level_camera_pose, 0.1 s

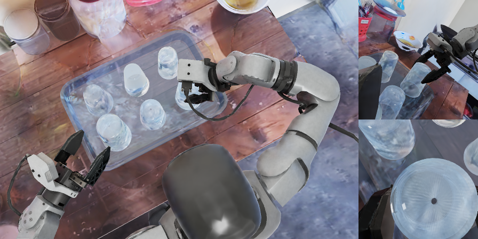R 17 882 304, -59 81 2, 5 1 100, 57. L -172 727 139, 53 -1 85, 75 -47 -47, 79. Camera 991, -1 97 25, 100 1 0
R504720326441581502505501600057 L457682285553499585575453453079

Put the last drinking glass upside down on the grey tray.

R505721327442581503506501600016 L457682285552499585575453453080
